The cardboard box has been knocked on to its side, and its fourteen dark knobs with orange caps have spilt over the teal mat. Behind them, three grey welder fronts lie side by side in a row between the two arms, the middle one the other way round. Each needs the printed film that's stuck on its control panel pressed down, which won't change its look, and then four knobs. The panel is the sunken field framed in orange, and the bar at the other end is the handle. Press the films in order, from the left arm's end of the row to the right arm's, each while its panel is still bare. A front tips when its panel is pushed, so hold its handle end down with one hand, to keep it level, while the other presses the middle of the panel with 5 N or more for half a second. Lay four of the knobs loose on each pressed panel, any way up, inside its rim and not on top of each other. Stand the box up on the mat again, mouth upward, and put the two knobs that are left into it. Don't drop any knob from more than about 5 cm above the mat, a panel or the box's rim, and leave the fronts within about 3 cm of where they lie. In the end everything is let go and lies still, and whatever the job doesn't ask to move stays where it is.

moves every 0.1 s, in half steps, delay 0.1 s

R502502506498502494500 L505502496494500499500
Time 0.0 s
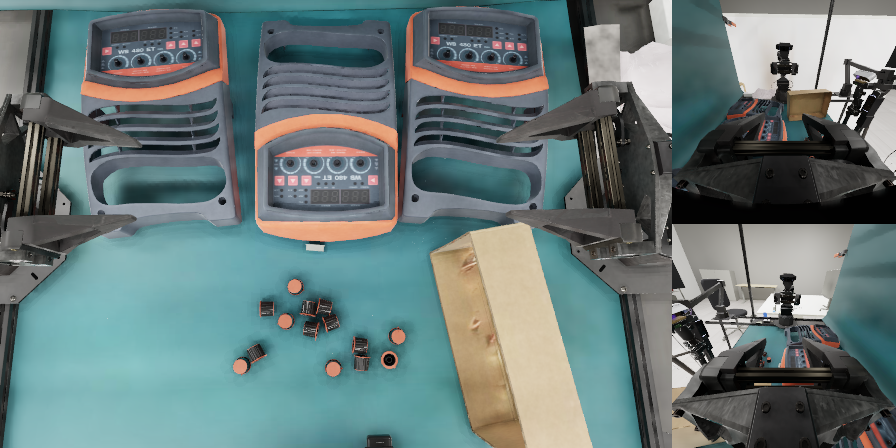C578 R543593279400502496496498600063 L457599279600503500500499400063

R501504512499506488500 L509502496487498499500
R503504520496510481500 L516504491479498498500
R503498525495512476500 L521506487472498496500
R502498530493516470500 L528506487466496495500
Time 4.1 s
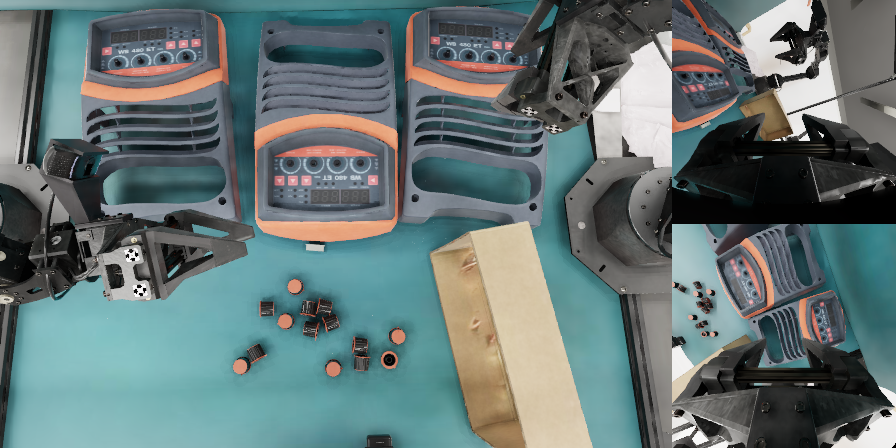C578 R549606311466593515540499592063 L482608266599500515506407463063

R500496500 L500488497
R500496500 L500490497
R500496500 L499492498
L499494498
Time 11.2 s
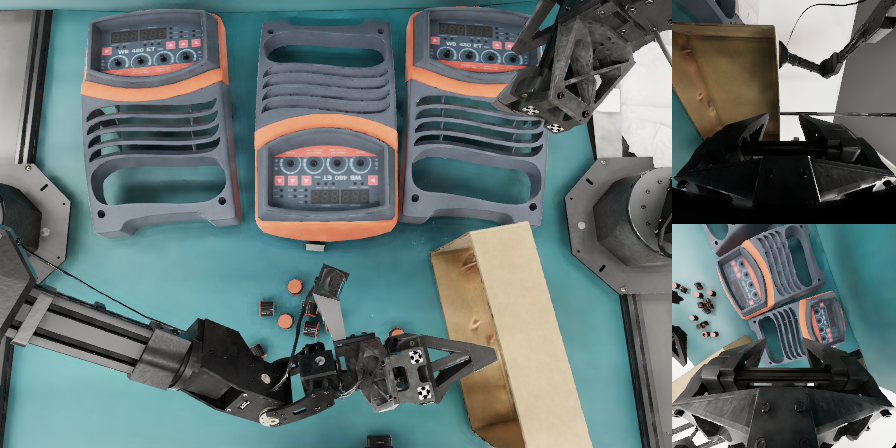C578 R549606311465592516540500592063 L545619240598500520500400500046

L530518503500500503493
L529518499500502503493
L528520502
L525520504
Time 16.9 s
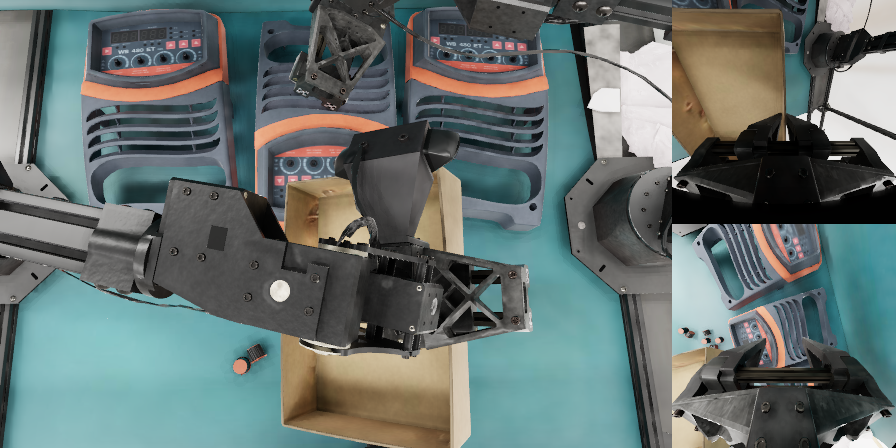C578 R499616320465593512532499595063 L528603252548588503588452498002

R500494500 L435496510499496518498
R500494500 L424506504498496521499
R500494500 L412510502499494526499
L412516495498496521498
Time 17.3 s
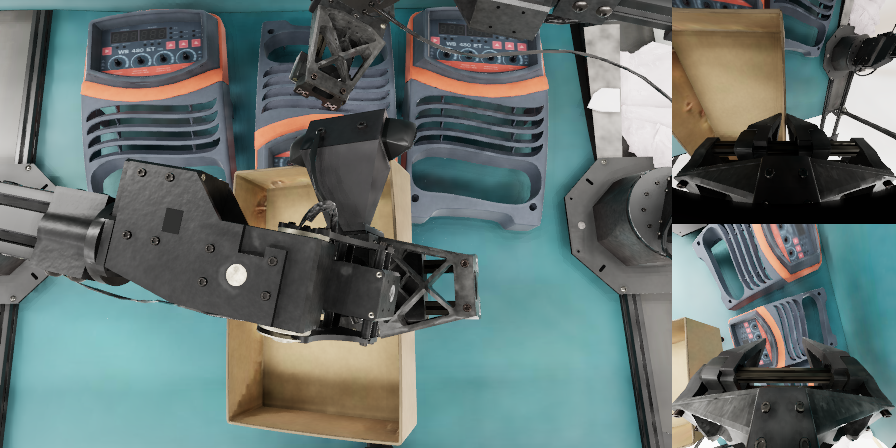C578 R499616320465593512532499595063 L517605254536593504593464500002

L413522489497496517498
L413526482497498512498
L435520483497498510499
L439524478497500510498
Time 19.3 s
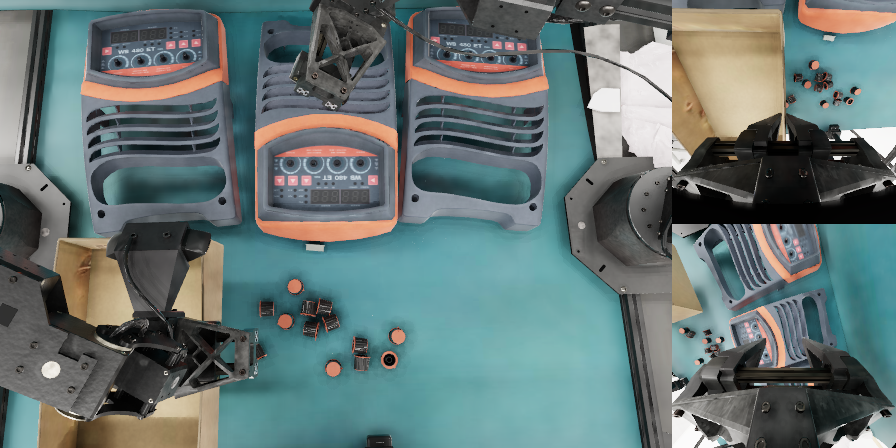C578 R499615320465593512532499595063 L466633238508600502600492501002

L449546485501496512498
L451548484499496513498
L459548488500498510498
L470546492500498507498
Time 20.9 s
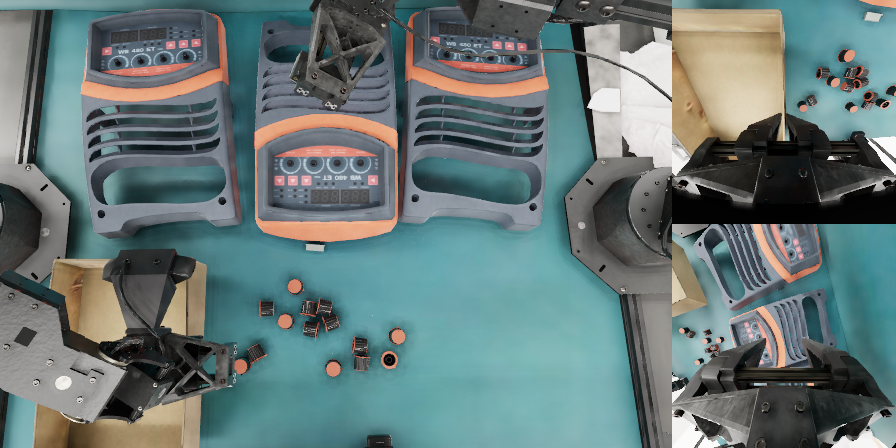C578 R499615320465593512532499595063 L460647235505600500600495501002

L481518501503498508498
L481518501503498508498
L483518500503498508498
L483518500503498508498
L481520501503498508498
L481518501503498508498
L483518500502498506498
L481518501503498508498
L481518501503498508498
L481518501503498508498
L480526500502498506498
L477536502502498506498
L477536502503498508498
L477536502503498508498
L477536502503496508498
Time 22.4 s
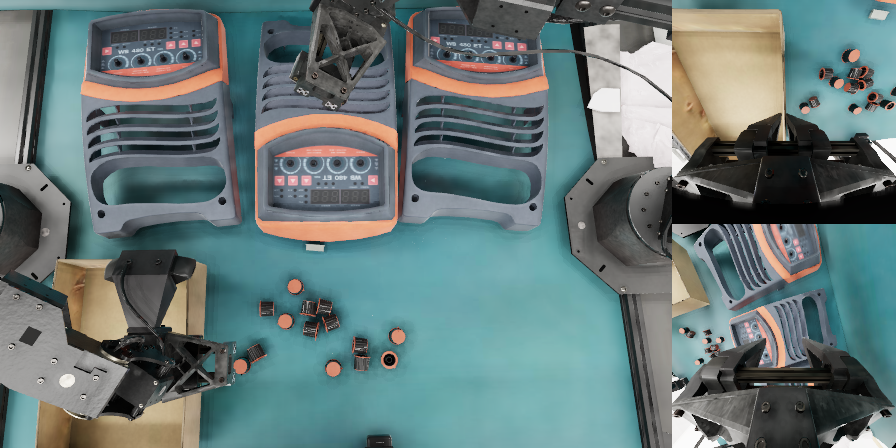C578 R499615320465593512532499595063 L459650235505600500600495501002

L477536502503496508498
L477532502503498508498
L477530502503498508498
L477532502503498508498
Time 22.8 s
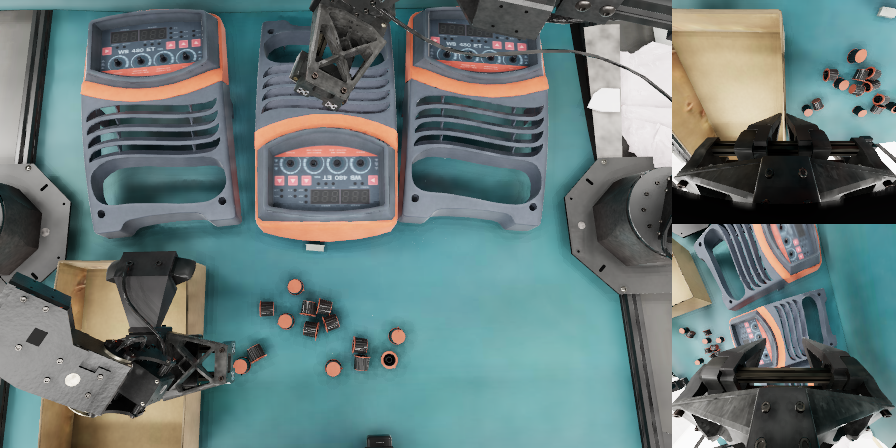C578 R499615320465593512532499595063 L458652235505600500600495501002

L477534502503498508498
L478530504505498506498
L478524504505496506498
L480522503503496508498
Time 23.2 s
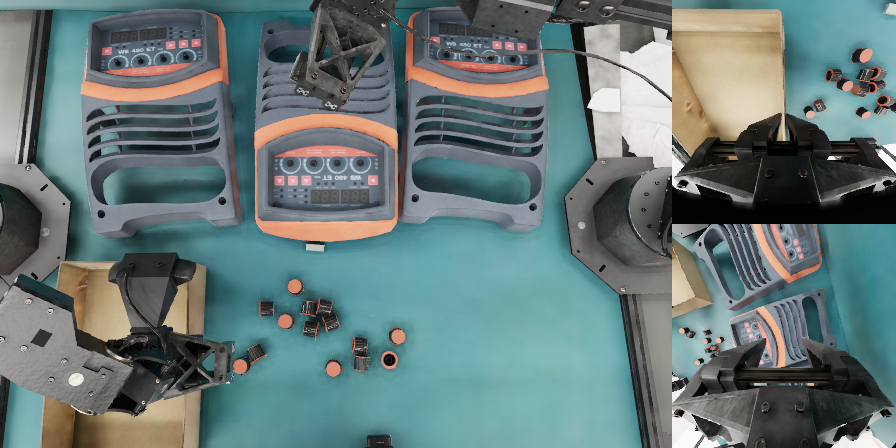C578 R499615320465593512532499595063 L458654235506600500600494501002

L480520503503498508498
L481520504503498508498
L481520504503498508498
L481520504503498508498
L481520504503498508498
L480520503503498508498
L481520504503496508498
L481520504503496508498
L481520504503498508499
L481520504503498508498
L481520504503498508498
L481520504503498508498
L481520504503496508523
L482516503502498506523
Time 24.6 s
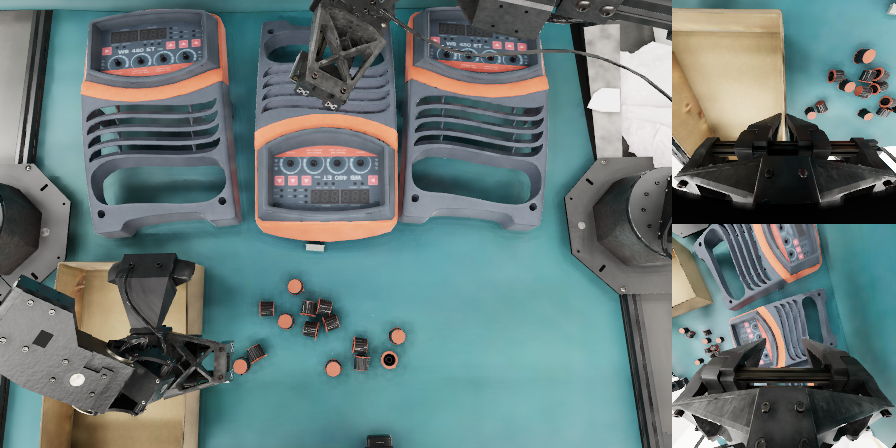C578 R499615320465593512532499595063 L457655235505600501600495502008

L484514502502498506516
L487512502502498506500
L488510501
L488510501
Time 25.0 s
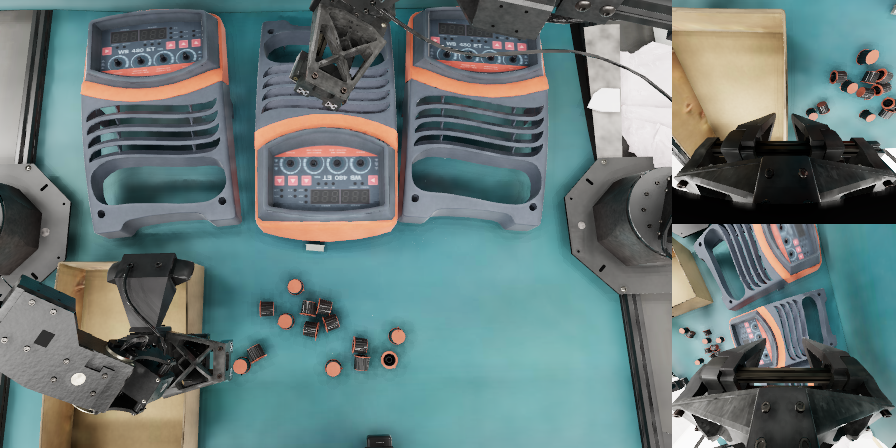C578 R499615320465593512532499595063 L456655235504600501600496502024

L488510501
L488484501
L488458501
L494432505
L496418508
L495414514500500500500
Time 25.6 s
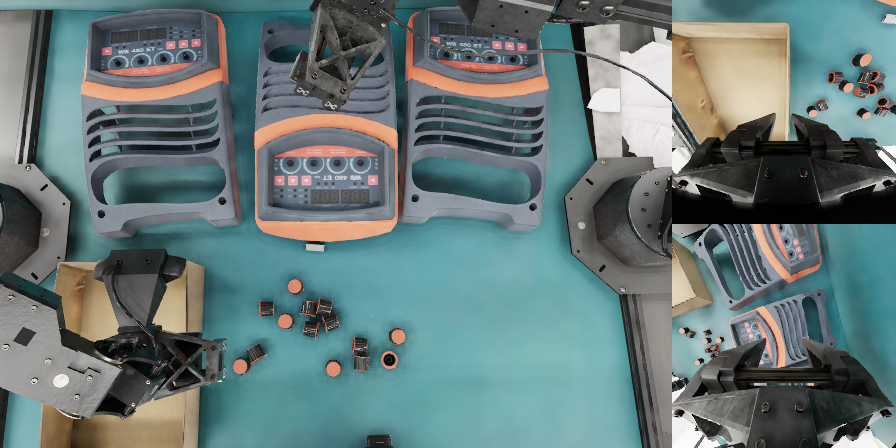C578 R499615320465593512532499595063 L455646236502600502600498502024

L497442512
L494468536500506500500
L491482561501512502500
L486486582503512500500
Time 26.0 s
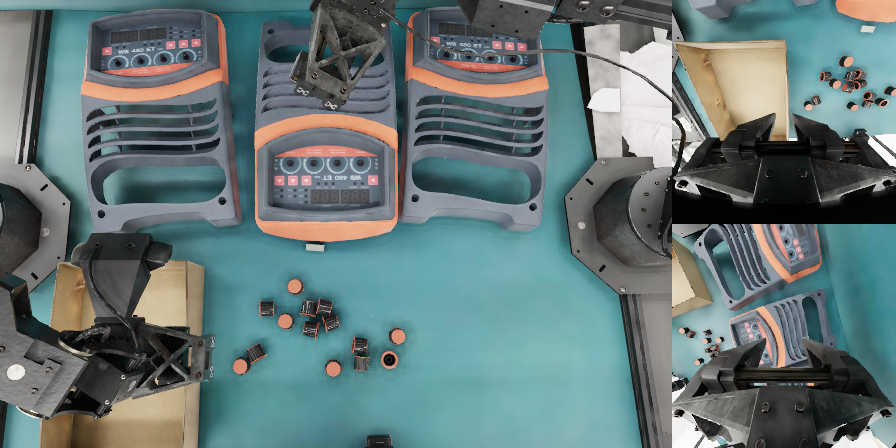C578 R499615320465593512532499595063 L455638241503600501600497496024

L484494563502506503500
L482498563502508503495
L479502570502512503495
L480502584502512503500
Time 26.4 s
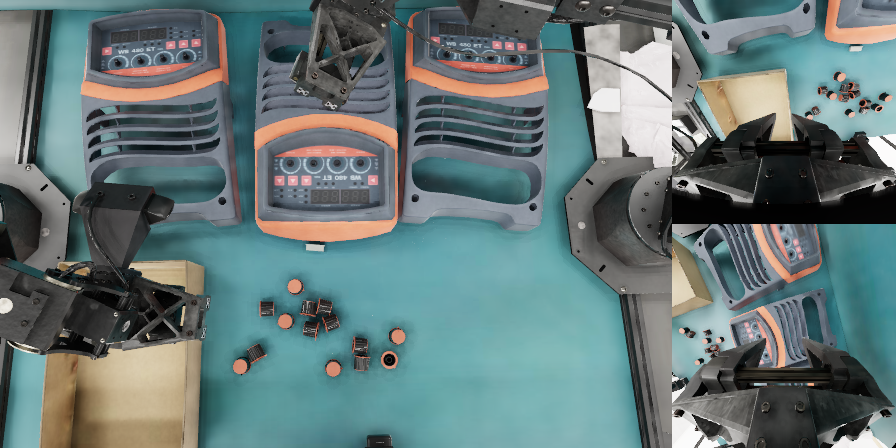C578 R499615320465593512532499595063 L453636253504600502599497488020

L483504565502506503500
L482504563502508503500
L479504570502512503500
L478504585502512503500
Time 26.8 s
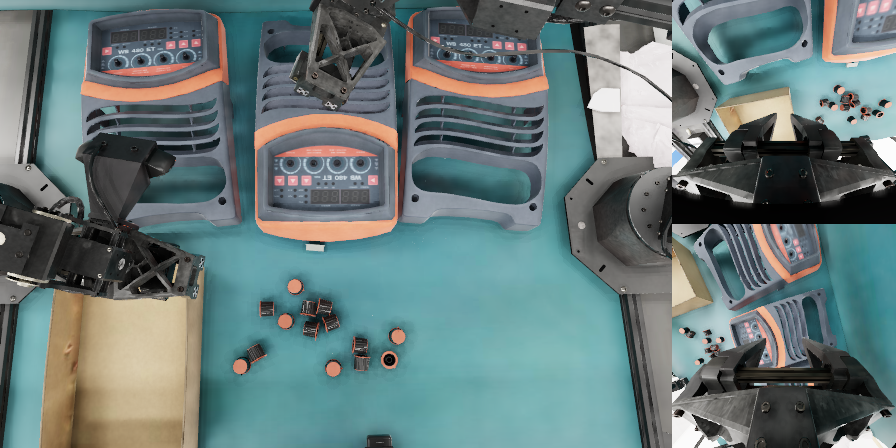C578 R499615320465593512532499595063 L451636266504600502598496479020

L481506566502506506500
R488506491500498503495 L482504563502506506494
R478512484501496504495 L480504567501510504494
R469516478501494504500 L479504583502512503500
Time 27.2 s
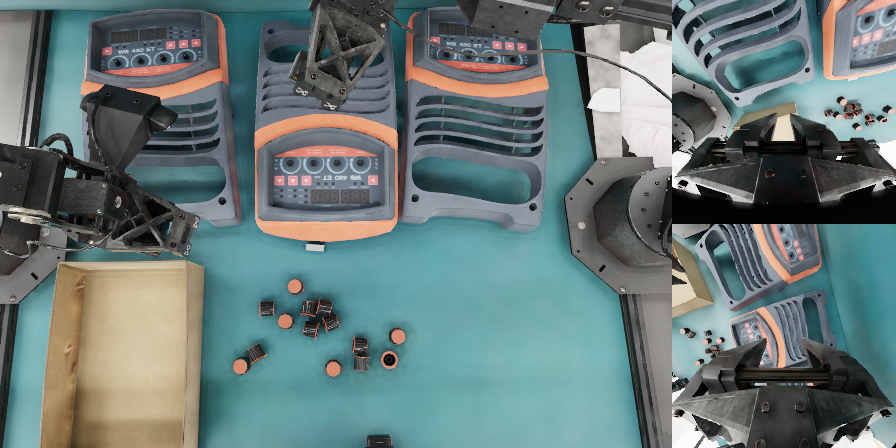C578 R497615318462592513530500595059 L448635278504600503596497471015

R474518482 L482504563502506503500
R463524477500494503490 L482504560501506504500
R449528471501494504490 L481504566501512504500
R437534462500492507494 L479504580501510504500
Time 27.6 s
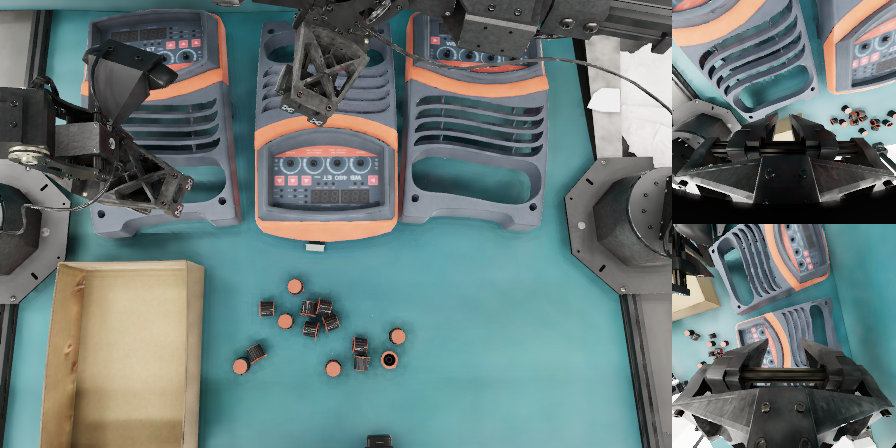C578 R491617315460591512527500596050 L447634289504600504594498465015

R452528468501492504500 L484504559500506503500
R452528468501492504490 L484504559500508503494
R445530469500492507490 L484502566500512503494
R436534460502492509494 L484500579500510503500
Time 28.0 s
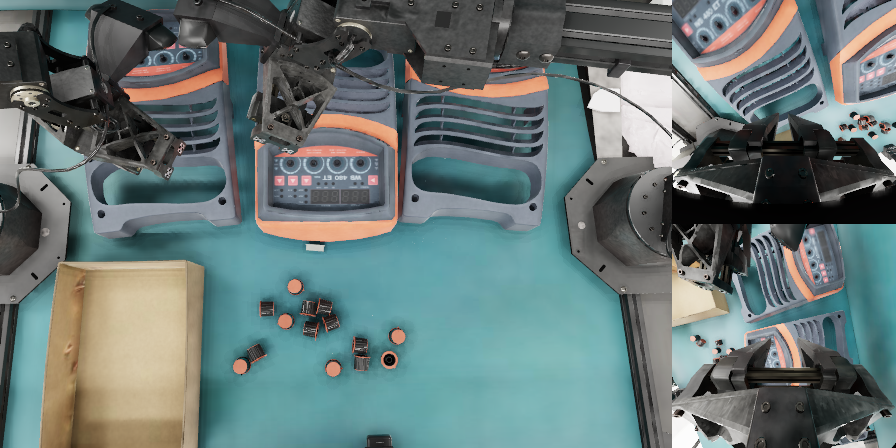C578 R481621308455589510521500598040 L443634302503600504590499456008

R449526468500494507500 L491500561
R451526467502492506489 L494500559501506502500
R444530467502492506490 L492500568501512502500
R436534460500490507494 L489498580501512502500
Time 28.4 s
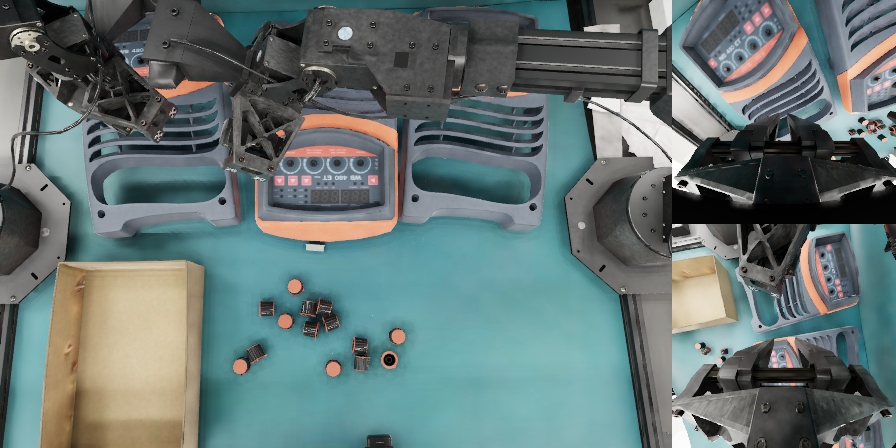C578 R472625302450586508516500599030 L441634313503600504586500450008

R452528468501494504500 L492500563498506501500
R454528467502494506489 L493500562498506501500
R445528466502492509490 L494500569500510500500
R436530460502490509494 L490498581500512500500
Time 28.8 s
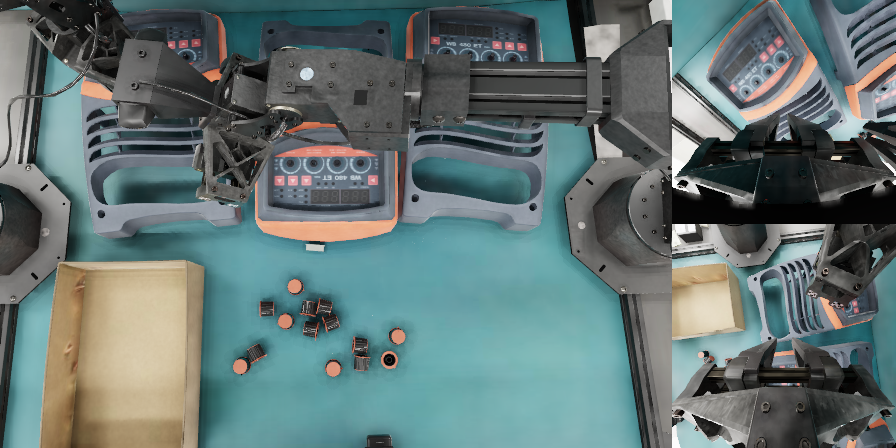C578 R463629295446584506511500599020 L439633325503600504582500443008

R452524468499492506500 L492500563500508500500
R459528471501492504492 L494504556500506500492
R462528476502494506492 L496506552500508500492
R465530479502494506495 L496508552500508500500
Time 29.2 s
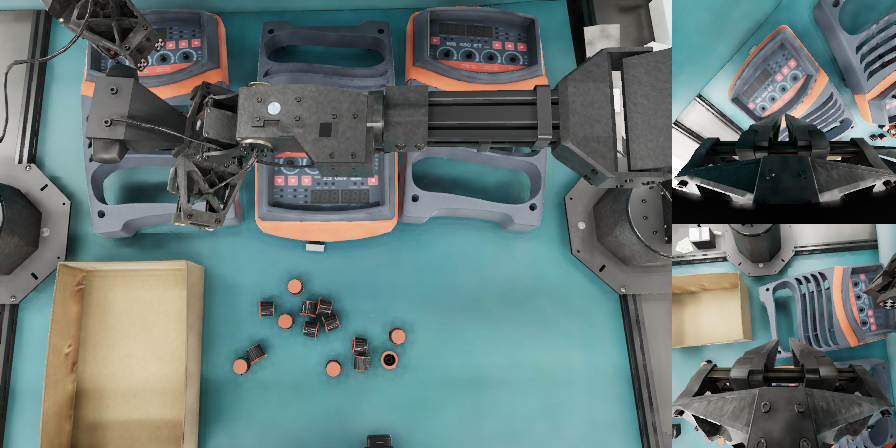C578 R456633291443582504507500600013 L438633334503600504579500438000

R470524480501494504500 L496508545
R475520486501496504500 L500506537500504500500
R483514490 L502506526
R489514495 L502510516
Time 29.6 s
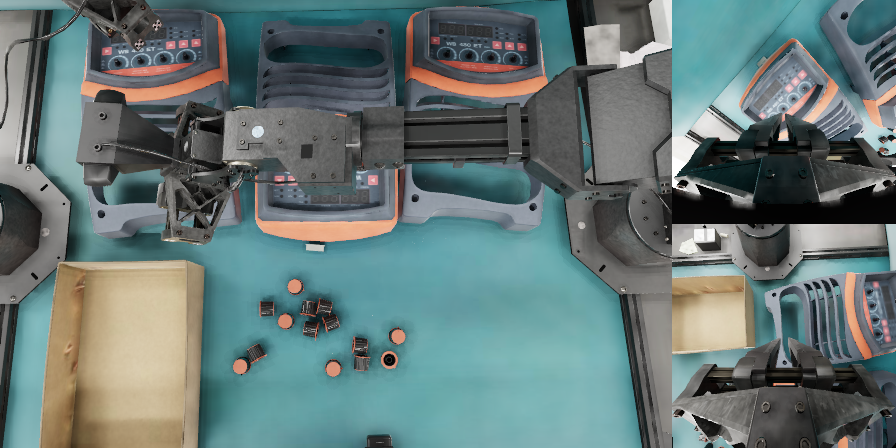C578 R452636288441581503505500600012 L437634340503600505576501435000

R492516496 L503514510
R494518499 L503518508
R494520499 L502522506
R496520498 L499522506
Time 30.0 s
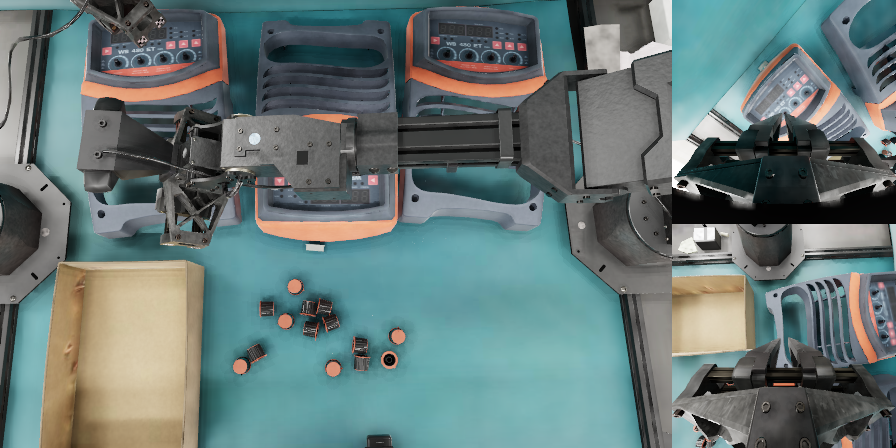C578 R451638287441581503505500600012 L438636342504600506576501435000

R499520498 L497522502
R499516498 L496518501
R500514500 L496514498
R503512500 L495512496
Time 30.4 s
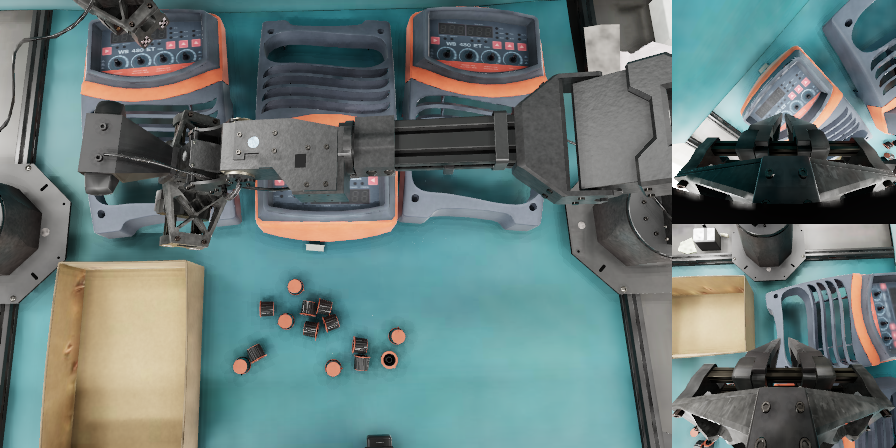C578 R450640287441580503504500600012 L438637343504600506576501435000

R503512500 L496510495
R503508500 L498510497
R503508500 L498510497
R503510500 L498510497
R503510500 L498510497
R503510500 L498510497
R503510500 L498506497
R503510500 L498504497
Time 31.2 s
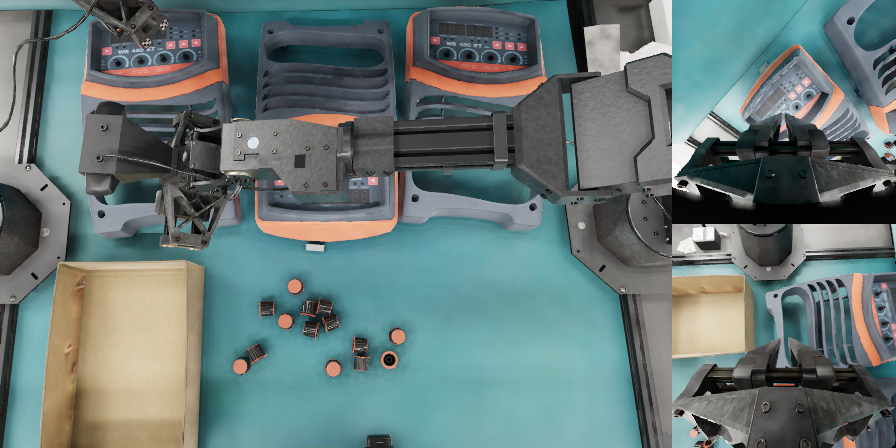C578 R450640287440580503504500600012 L437638343503600505576501435000

R503510500
R503510500
R503508500
R503508500
R502506499
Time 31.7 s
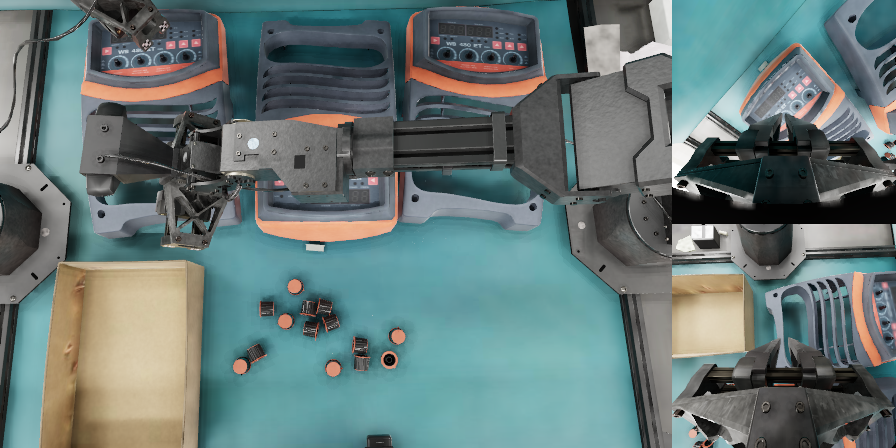C578 R450640287441580503504500600012 L437639342503600505576501435000

R502504499
R502504499
R502504499
R502504499
R502520499 L500510500
R500534500 L501520502
R500540500 L501526502
R500538500 L501524502
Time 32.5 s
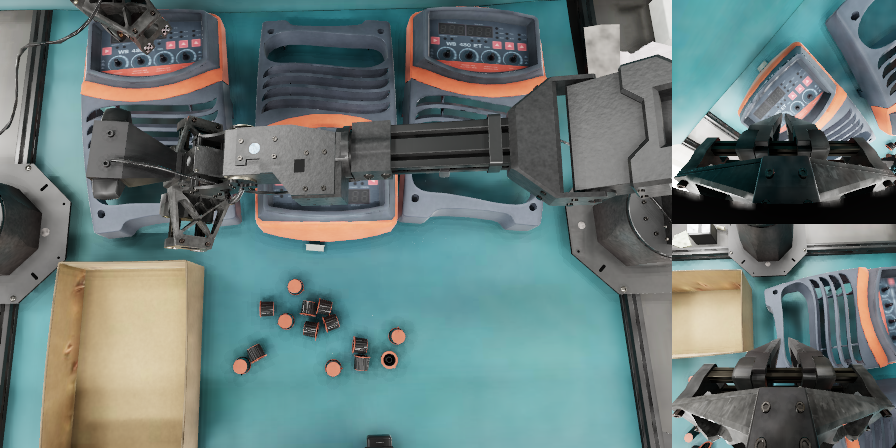C578 R450646287441581503504500600012 L437642342503600504576500435000

R502526499 L500518500
R502522499 L501514502
R500518500 L501514502
R500520500 L501516502
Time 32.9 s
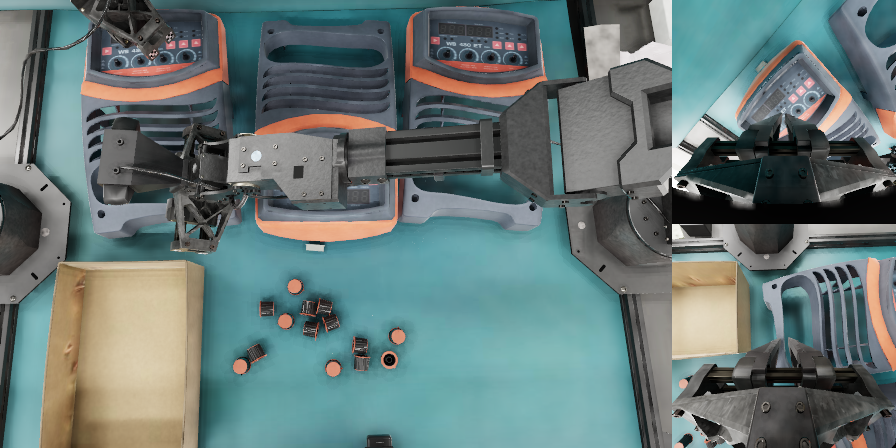C578 R450649287441581503504500600012 L437644342503600505576500435000

R501514502 L500510500
R503516500 L500506500
R503520500
R504526502
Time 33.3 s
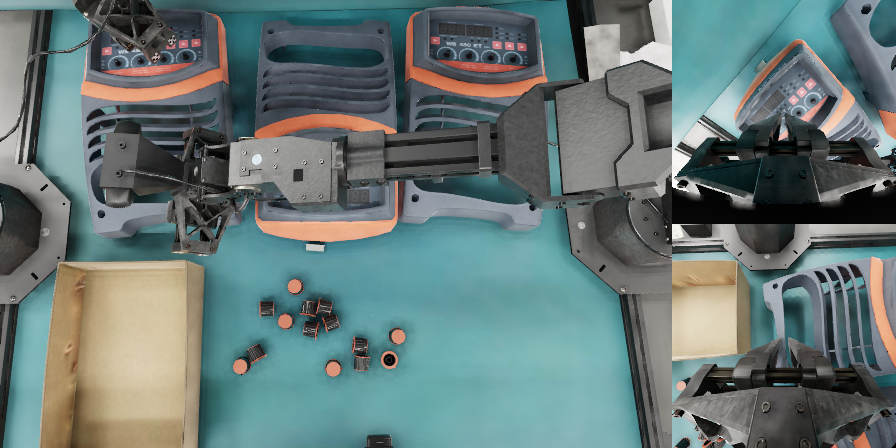C578 R450649287440580503504500600012 L437646342503600505576500435000

R506526505
R508524507
R508524507
R508524507
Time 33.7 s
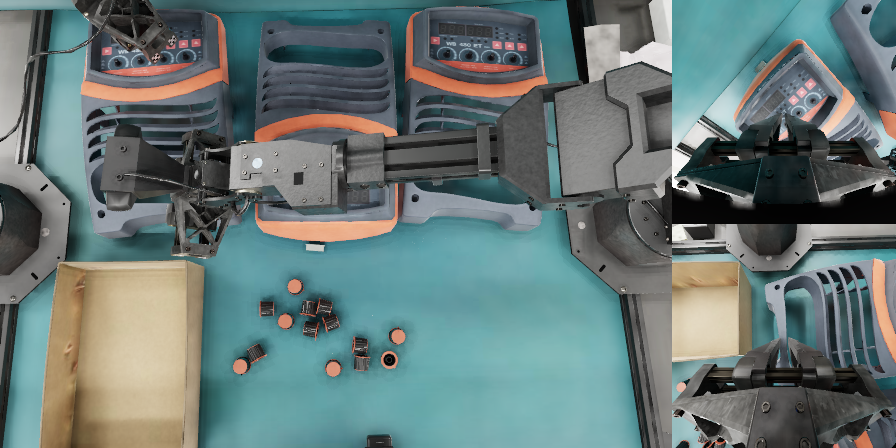C578 R449650286439579502504500600012 L437646342503600505576500436000

R508524507
R508524507
R508524507
R509524508
R508522507
R508522507
R508520507
R508524507
R508522507
R508522507
R508524507
R508520507
R508522507
R508524507
R508522507
R508524507 L500506500
R508530507 L500512500
R508528507 L502512499
R508530507 L499512498
R509530506501500494500 L499516498
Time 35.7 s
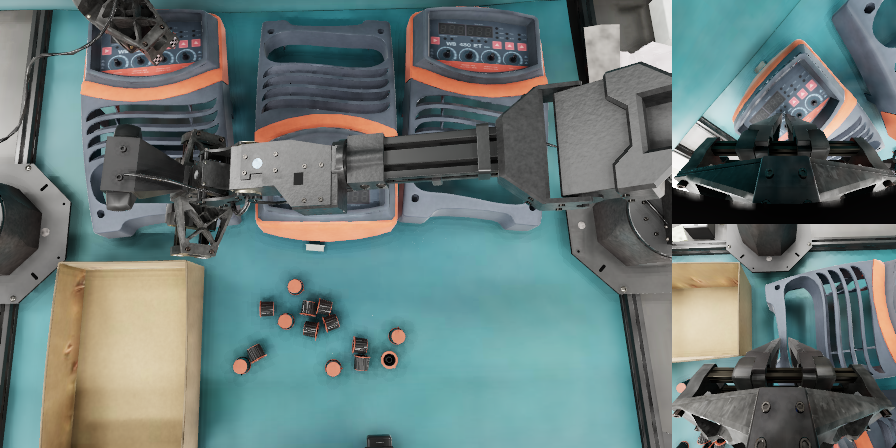C578 R449650286439579502504500600012 L438647343503600505576500436000

R509528506501500494500 L500514497
R509528506501500494500 L499512496
R509526506500500493500 L499512496
R509526506500500493500 L498512494
